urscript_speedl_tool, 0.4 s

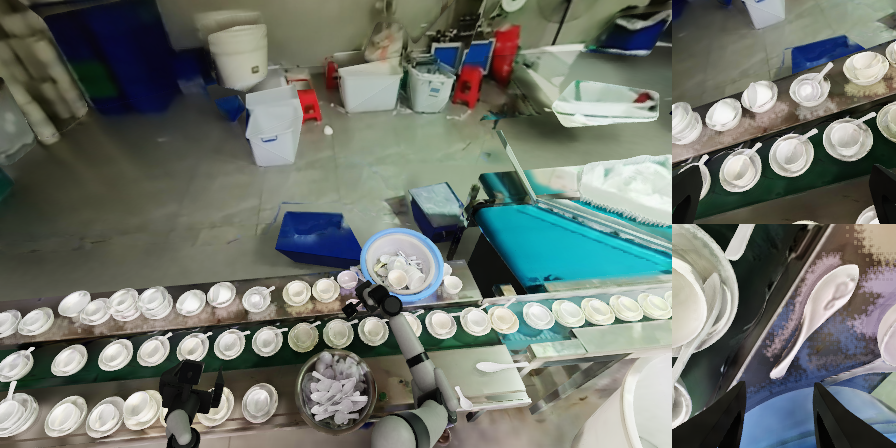R 92 1065 631, -3 95 30, -57 -27 78, 37. L -349 797 296, -5 39 92, 95 29 -7, 89. Camera 1169, -2 71 70, 100 3 0

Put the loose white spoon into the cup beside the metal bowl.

speedl(in_tool([-0.010, 0.028, 0.083, 0.34, -0.01, 0.16]), a=5) # right
rq_move(148) # right
speedl(in_tool([0.000, 0.000, 0.000, 0.00, 0.00, 0.00]), a=5) # left
rq_move(3) # left
